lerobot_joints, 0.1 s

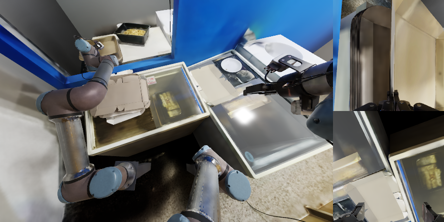R joints 45 -128 111 -94 -71 -40, 366 -364 416, 47 -1 -88, 1 100 -1, 88. L joints 101 -30 41 -148 -81 83, 960 674 204, 68 29 -67, 62 26 74, 3. Camera 99 15 749, 46 2 -89, 2 -100 -1
{"right_j1.pos": 45.1, "right_j2.pos": -127.7, "right_j3.pos": 110.8, "right_j4.pos": -93.9, "right_j5.pos": -71.3, "right_j6.pos": -40.3, "right_grip.pos": 100, "left_j1.pos": 101.3, "left_j2.pos": -30.2, "left_j3.pos": 40.9, "left_j4.pos": -148.0, "left_j5.pos": -80.6, "left_j6.pos": 82.6, "left_grip.pos": 3}

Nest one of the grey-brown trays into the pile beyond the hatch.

{"right_j1.pos": 45.1, "right_j2.pos": -127.7, "right_j3.pos": 110.8, "right_j4.pos": -93.9, "right_j5.pos": -71.3, "right_j6.pos": -40.3, "right_grip.pos": 100, "left_j1.pos": 101.4, "left_j2.pos": -30.0, "left_j3.pos": 40.6, "left_j4.pos": -147.8, "left_j5.pos": -80.7, "left_j6.pos": 82.6, "left_grip.pos": 0}
